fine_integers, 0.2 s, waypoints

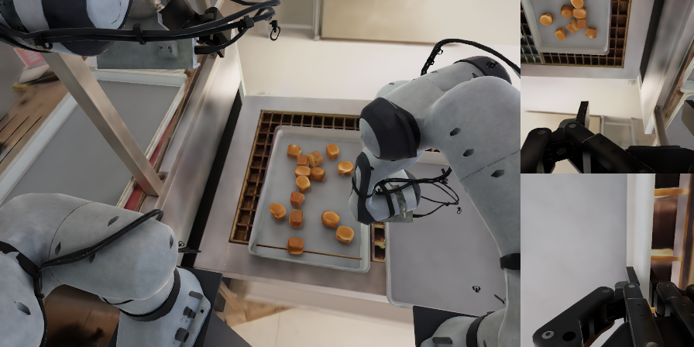R 438 -231 -302, -3 -23 -97, 0 97 -23, 12. L 349 241 397, 46 -2 -89, -3 100 -4, 88. Camera -106 7 719, 54 19 -82, 19 -98 -10
43811,-23055,-30172,-104,-30925,3626,1216,34888,24114,39689,-562,26613,-430,8780

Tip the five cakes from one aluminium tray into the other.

44698,-22882,-30250,-4,-31134,3675,43,34887,24114,39689,-562,26614,-430,8780
